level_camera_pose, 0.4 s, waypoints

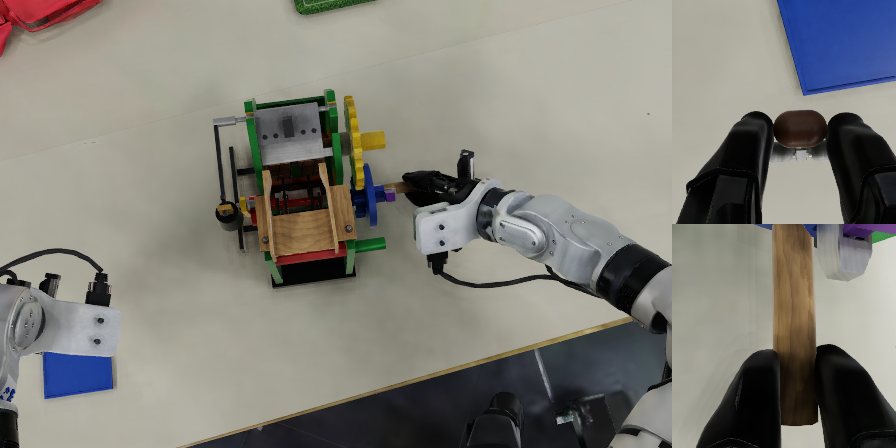R 91 793 253, -71 55 44, -10 -70 70, 13. L -307 751 86, -15 98 10, -14 8 -99, 18. Camera 835, 0 97 25, 100 0 0
R523698313429555544490430570013 L423688272485598510486508401018

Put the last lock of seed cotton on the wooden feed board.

R523698313429555544490430570000 L430675278490597523442513420016
